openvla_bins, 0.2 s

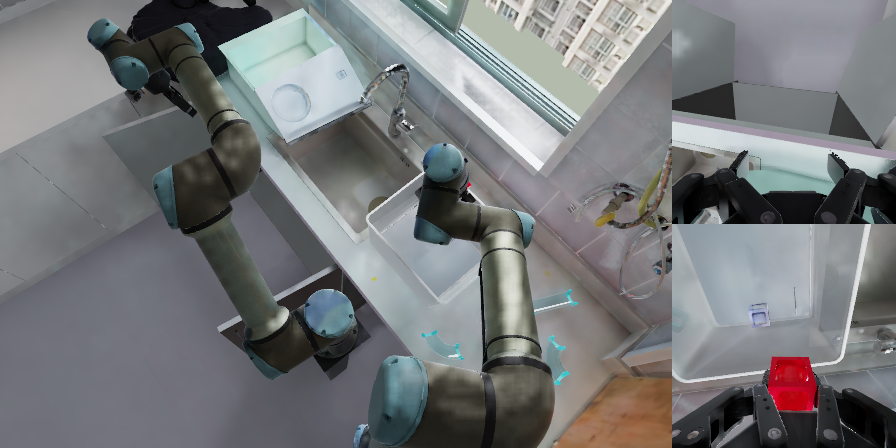R 313 -98 1115, 35 6 94, -54 -80 25, 45. L -450 -354 1304, 37 34 86, -63 -59 50, 88. Camera 1928, 0 -42 -91

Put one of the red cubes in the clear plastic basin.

128 128 130 127 128 128 14 128 128 128 128 128 128 255
